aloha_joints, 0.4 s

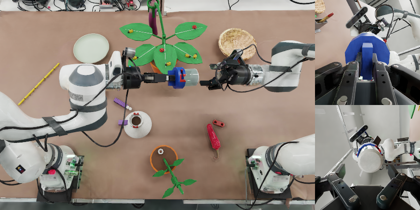R joints 18 -18 -1 -162 106 83 -45, 269 -152 411, -15 96 23, -21 20 -96, 85. L joints -43 -22 -19 -140 -127 152 69, 246 -22 437, 15 -96 -24, -46 -28 84, 15. Camera -84 17 1053, 35 1 -94, 0 -100 -1
[-0.749, -0.380, -0.340, -2.450, -2.216, 2.656, 1.199, 0.18, 0.319, -0.308, -0.015, -2.832, 1.855, 1.457, -0.785, 1.00]

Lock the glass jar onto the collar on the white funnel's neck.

[-0.745, -0.376, -0.345, -2.442, -2.219, 2.654, 1.202, 0.00, 0.319, -0.308, -0.015, -2.832, 1.855, 1.457, -0.785, 1.00]
